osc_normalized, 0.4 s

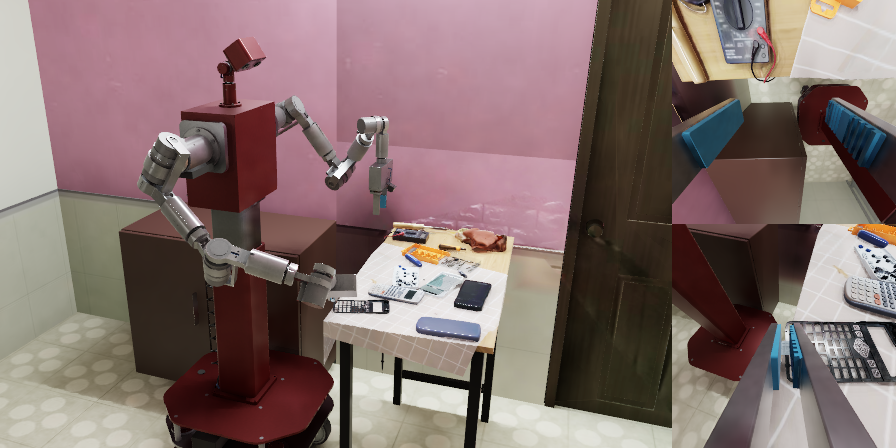R 392 -170 40, -21 76 -62, 95 30 4, 7. L 366 379 127, 0 -2 -100, -1 -100 2, 74. Camera 956 -1674 842, -32 88 -34, 94 35 0

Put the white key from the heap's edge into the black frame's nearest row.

[0.016, -0.004, -0.017, 0.000, 0.000, 0.000, 1.00, 0.000, 0.000, 0.000, 0.000, 0.000, 0.000, -1.00]
